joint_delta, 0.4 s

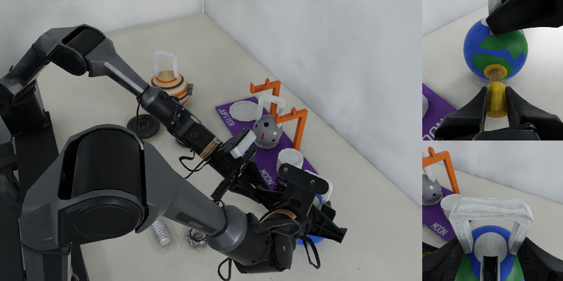R joints -16 109 -51 -69 -42 39, 460 -290 120, 78 41 -48, 47 -88 1, 62. L joints -47 142 -98 46 -18 -36, 415 -201 60, 44 -78 -44, -87 -48 -1, 21. Camera 126 -558 669, 31 64 -71, 89 -45 -1

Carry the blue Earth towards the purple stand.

R499501502500490502459 L490540414598531383479
